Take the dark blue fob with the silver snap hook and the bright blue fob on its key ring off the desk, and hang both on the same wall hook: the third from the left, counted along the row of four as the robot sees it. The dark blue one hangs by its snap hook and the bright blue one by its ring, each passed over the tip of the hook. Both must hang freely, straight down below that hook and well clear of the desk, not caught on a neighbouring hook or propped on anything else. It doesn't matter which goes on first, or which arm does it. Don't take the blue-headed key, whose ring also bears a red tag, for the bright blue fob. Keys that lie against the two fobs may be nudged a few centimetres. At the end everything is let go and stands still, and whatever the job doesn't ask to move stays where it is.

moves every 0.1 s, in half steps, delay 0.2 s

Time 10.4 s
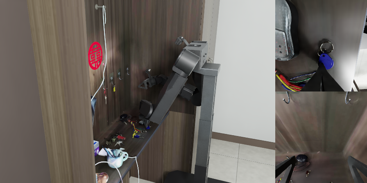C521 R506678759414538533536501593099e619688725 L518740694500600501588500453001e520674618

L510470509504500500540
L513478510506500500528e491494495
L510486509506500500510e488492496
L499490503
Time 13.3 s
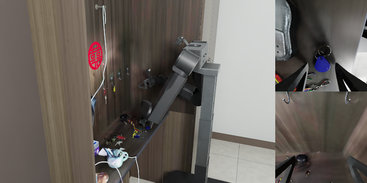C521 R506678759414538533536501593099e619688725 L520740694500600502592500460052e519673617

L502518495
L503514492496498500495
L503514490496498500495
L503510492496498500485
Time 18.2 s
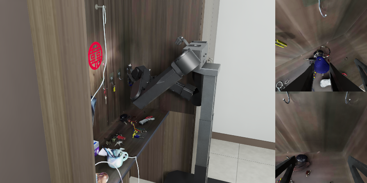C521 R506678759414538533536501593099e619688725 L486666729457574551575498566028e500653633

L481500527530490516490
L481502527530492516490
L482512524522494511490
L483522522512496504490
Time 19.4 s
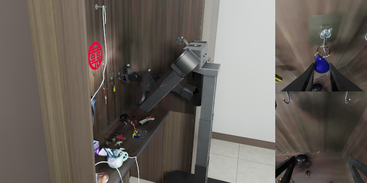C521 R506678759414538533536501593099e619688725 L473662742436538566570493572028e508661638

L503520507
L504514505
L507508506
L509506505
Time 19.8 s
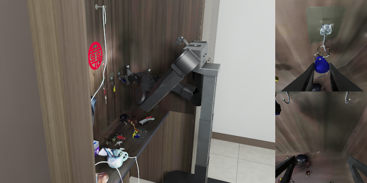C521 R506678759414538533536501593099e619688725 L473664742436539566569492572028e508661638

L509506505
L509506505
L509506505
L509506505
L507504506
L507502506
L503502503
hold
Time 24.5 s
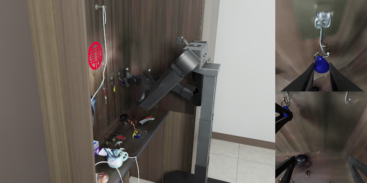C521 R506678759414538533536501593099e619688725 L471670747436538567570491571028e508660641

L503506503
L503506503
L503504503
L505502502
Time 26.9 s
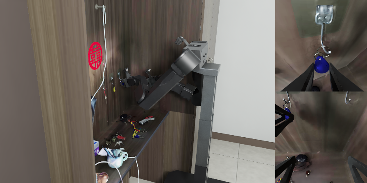C521 R506678759414538533536501593099e619688725 L471672747436539566569491572028e508660641

hold
hold
hold
hold
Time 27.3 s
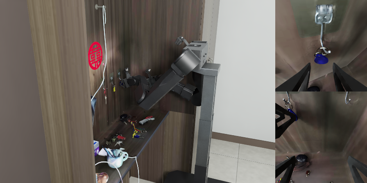C521 R506678759414538533536501593099e619688725 L471672747436539566569491572042e508660642

L507498491
L515500483
L525502471494516496500
L535510463489530494500
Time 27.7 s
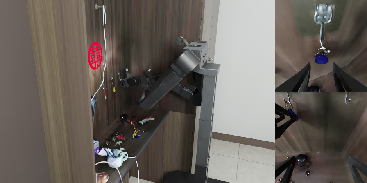C521 R506678759414538533536501593099e619688725 L472671747437539567569491571042e508660640

L518516441487532494505
L512514439487532494505
L517510446488534496505
L514508449487534499500
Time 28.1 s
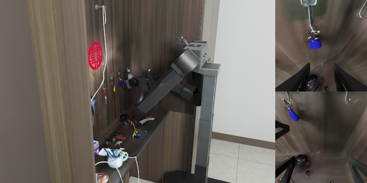C521 R506678759414538533536501593099e619688725 L480675741455548575582490556045e505659631

L507512448486532501504
L506518444486532501500
L507524441486532501500
L504526440486532501500
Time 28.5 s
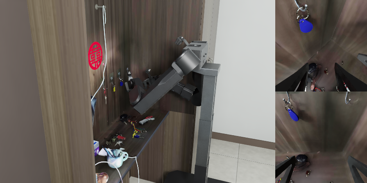C521 R506678759414538533536501593099e619688725 L485678734475555579593491536050e500655619

L500530442484530502500
L497534443483530505500e485472463
L494540442482530503500e487472468
L489544440482528503500
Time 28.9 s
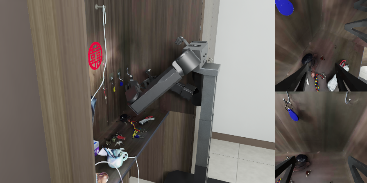C521 R506678759414538533536501593099e619688725 L492684724499563577600494506051e496648609

L484544439481528507500
L484542444483528507500
L487544445483528507500
L485546446482528509500
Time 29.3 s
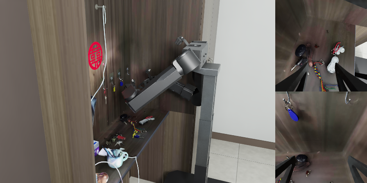C521 R506678759414538533536501593099e619688725 L496692714517572568598495481051e493644606

L483546447483528511500
L482544449485528510500
L483542453485530510500
L485540457486530512500
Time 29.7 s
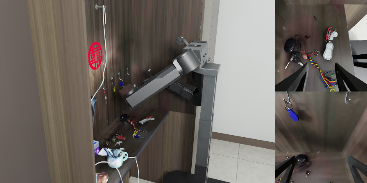C521 R506678759414538533536501593099e619688725 L498700706529578555590496457051e491639607

L484538461486530514500
L494534470487532512500
L499532477489532511500
L495532476490532513500e498500527
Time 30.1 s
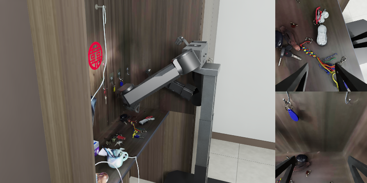C521 R506678759414538533536501593099e619688725 L498709695534586539578497437051e489636610

L492530475491532514500e500500526
L497528482494530511500
L500528483492534512500
L498524484493534514500
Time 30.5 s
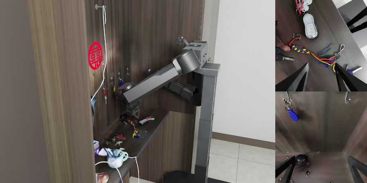C521 R506678759414538533536501593099e619688725 L498717690534591524559499419051e488635616

L493520488495534515500
L496520484495536515500
L501520487495536515500
L506516493497538514500
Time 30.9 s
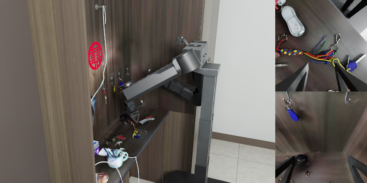C521 R506678759414538533536501593099e619688725 L498723685530595511538499407051e488634622

L506514498500538515500
L501512497500538515500
L502512495500538515500
L501512497500538515500
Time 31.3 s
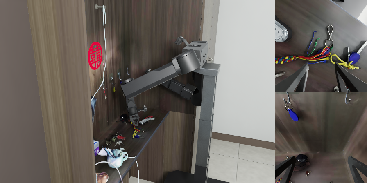C521 R506678759414538533536501593099e619688725 L498728683522597503516499401051e487632627

L504510499501538514500
L503510501503536514500
L503502501503522507500
L500502500501522508500
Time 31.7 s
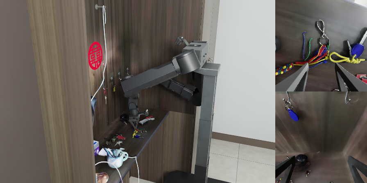C521 R506678759414538533536501593099e619688725 L498732682510599498487499401051e487629633

L495504504503532514500
L499508503504530511500e503506501
L506508504503522507500e503516492
L511506500502506499500
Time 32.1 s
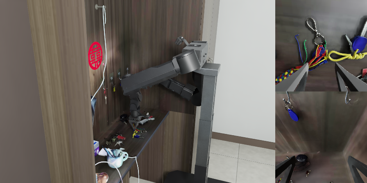C521 R506678759414538533536501593099e619688725 L497734681501600498468499405051e487628636

L518508497
L506502498
hold
hold
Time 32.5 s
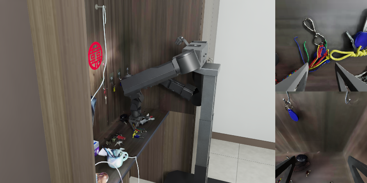C521 R506678759414538533536501593099e619688725 L498735682500600499462499408051e488630636

L506510500
L510522498
L509524496
L507526495e510532487
L500524500e511530489
L508528499501494497500
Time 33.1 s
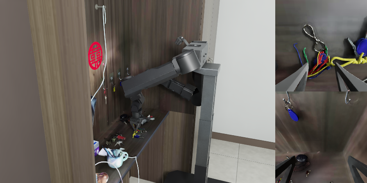C521 R506678759414538533536501593099e619688725 L500737682500600499460499408051e489632636

L500522496
L499516498
L500516496
L502514495
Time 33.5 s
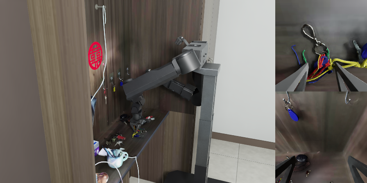C521 R506678759414538533536501593099e619688725 L500740682501600500462500408051e490635635

L504512494
L504508494e505518485
L504506494e505518485
L512506493500496496492
L509502496501498497492
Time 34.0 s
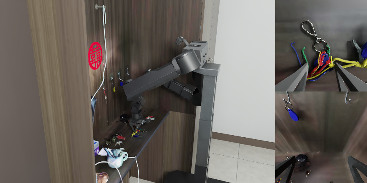C521 R506678759414538533536501593099e619688725 L499740683498600500460499408051e490636635

L508504493499498498485
L508504493499498496485
L509504494500498496485
L507504495501498497485
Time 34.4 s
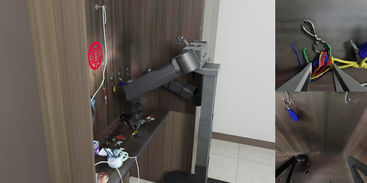C521 R506678759414538533536501593099e619688725 L499740683498600500461499408034e491637634

L506504493499498498485
L506504493499498498492
L507504495501498497492
L507504495501498497492
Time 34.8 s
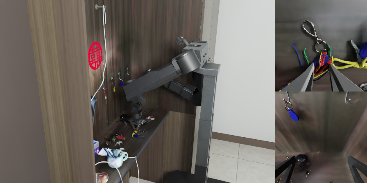C521 R506678759414538533536501593099e619688725 L499740683499600500461499408028e491637634

L506508493
L506508493
L506508493
L500500500500500500490
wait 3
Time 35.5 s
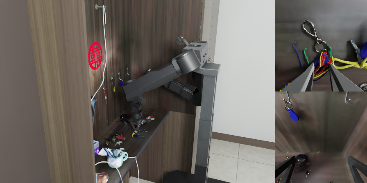C521 R506678759414538533536501593099e619688725 L499740683499600500461499408028e491637634

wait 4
L500500500499498498514
L500500500499498496511
L500506500499498498507
L498510501
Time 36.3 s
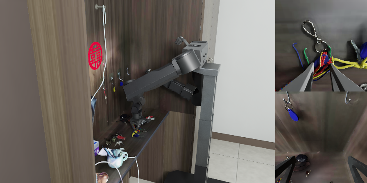C521 R506678759414538533536501593099e619688725 L499740683499600500461499408034e491637634

L499512496
L500510494
L499508492
L501506493
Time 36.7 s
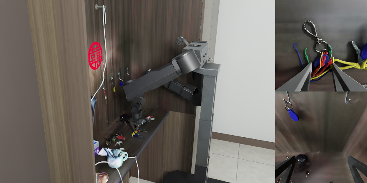C521 R506678759414538533536501593099e619688725 L499740683500600500461500408038e491637634

L502506495
L502504495
L502502495
L503500497
L500500500
L500500500
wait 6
L501502497500500500512
L503506497500500500512
L505506496499500498522
L507506495499500498516
L506506493500500500521
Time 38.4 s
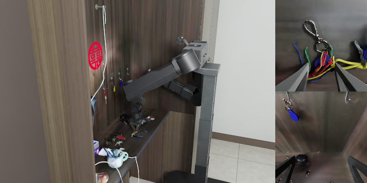C521 R506678759414538533536501593099e619688725 L499740684500600500461500408052e491637634

L508504493499500498513
L507504491497500499507
L503504490
L504490494
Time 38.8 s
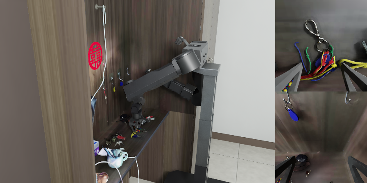C521 R506678759414538533536501593099e619688725 L499740684500600501461500408075e491637634

L501478497
L500480500501500497492
L494486500502500499492
L485488500501500502485
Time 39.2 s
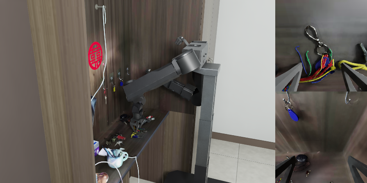C521 R506678759414538533536501593099e619688725 L501739683501600499461500408073e491637634

L486488501501500502485
L484488504501500504485e497496493
L484488504501500504487
L488490503503498501492
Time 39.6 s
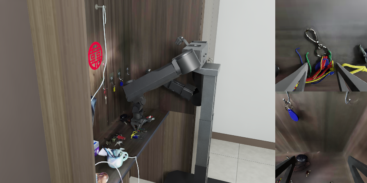C521 R506678759414538533536501593099e619688725 L502739683502600499461500408051e490637634

L492492497
L490492497
L492492501
L492492501
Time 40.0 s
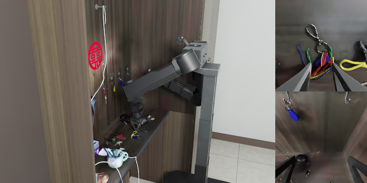C521 R506678759414538533536501593099e619688725 L501738683501600500461500408040e490637633

L492492501
L492492501
L492494501
L494496500
L496496500
L495496498
L496496500
L496498500
L494496500
L494496500
L496498500
L494498500
L494498500
L496498500
L496498500
L494496500
L494496500
L494498500
L494496500
L494498500
L494498500
L496498500
L496498500
L494498500
L494496502
L496502500
L496510500
L495518498
L496524495
L498528494
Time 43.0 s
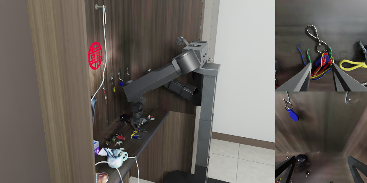C521 R506678759414538533536501593099e619688725 L501738683501600500461501408040e490637633

L501526493
L500522494
L500516494
L500512494
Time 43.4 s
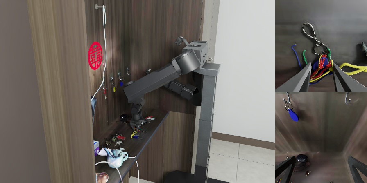C521 R506678759414538533536501593099e619688725 L500741683501600501462501407040e491638632

L500506494
L500502494496500501492
L500498496498500501492
L502498499498502501485
L498498501499502503485
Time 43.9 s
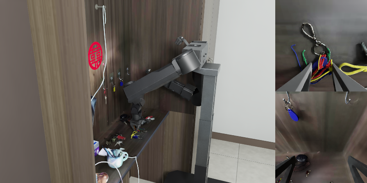C521 R506678759414538533536501593099e619688725 L499741682501600500463501407034e491638632

L500500500501502502485
L500500500500502500485
L501500502500502500492
L501500502499502503492
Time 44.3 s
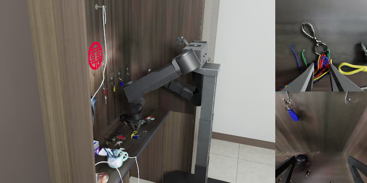C521 R506678759414538533536501593099e619688725 L499741682501600500463500407028e491638632

L501500502498502501492
L501502504
L500506500
L499510496
L500500500500500500490
hold
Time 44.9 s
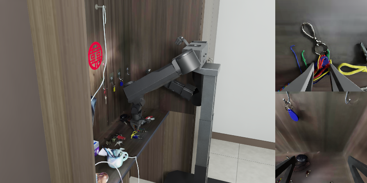C521 R506678759414538533536501593099e619688725 L500741682501600500462500407028e491638632

hold
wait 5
L500490500
L500478500498502501490
L501466504500494500490
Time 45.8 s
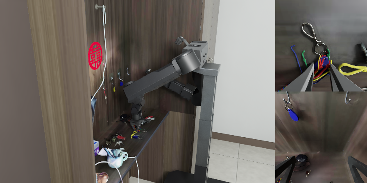C521 R506678759414538533536501593099e619688725 L500741682501600500462500407028e491638632

L498454512502484499490
L496454517503472497490
L493458514502464495490
L494466513503460492490
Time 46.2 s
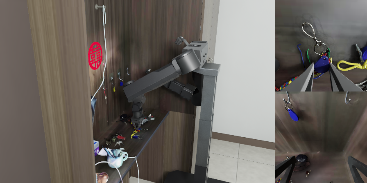C521 R506678759414538533536501593099e619688725 L501736683502600498469498405028e490638631

L506472510504460488490
L507476508502460488490
L501472513503458490490
L498470516504458490490
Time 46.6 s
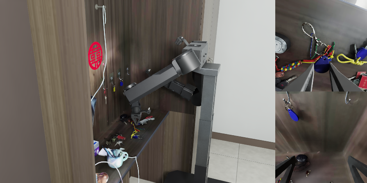C521 R506678759414538533536501593099e619688725 L500728685506600499495500400028e491640626

L498470518506458487490e523540476
L502470521506458487490e529544482
L488468520503458492490
L500470526507456486490
